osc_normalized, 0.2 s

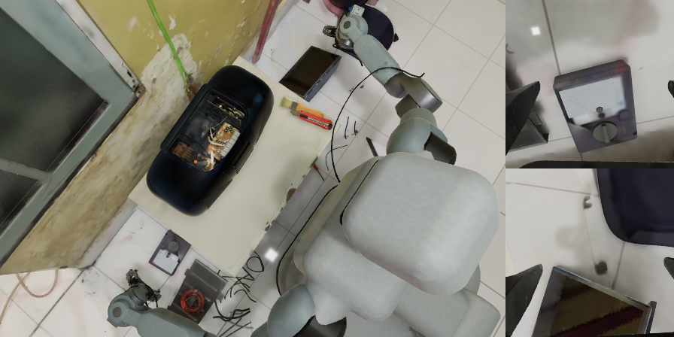R 392 -734 130, 23 -39 -89, -95 -28 -12, 101. L 408 522 119, 16 -6 -99, 98 -10 17, 101. Camera 196 141 1442, 11 -15 -98, -80 -59 0

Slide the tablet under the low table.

[-0.004, -0.011, 0.005, -0.006, 0.003, -0.002, -1.00, -0.009, 0.001, -0.049, -0.041, 0.035, 0.052, -1.00]
